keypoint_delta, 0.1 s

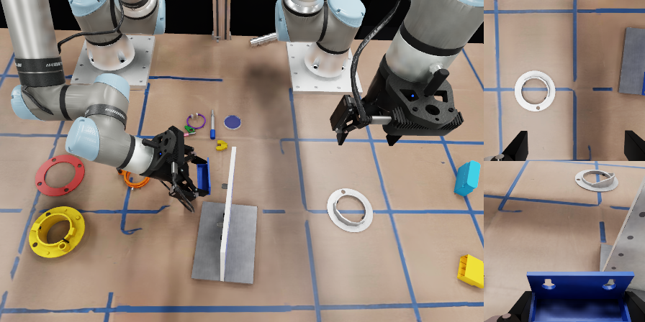R -50 723 353, 74 67 6, 11 -4 -99, 84. L 247 460 306, 0 100 -7, -100 0 -2, 88. Camera 814, 5 87 49, 100 -6 0

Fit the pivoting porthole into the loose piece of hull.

R501500488508496458497500539
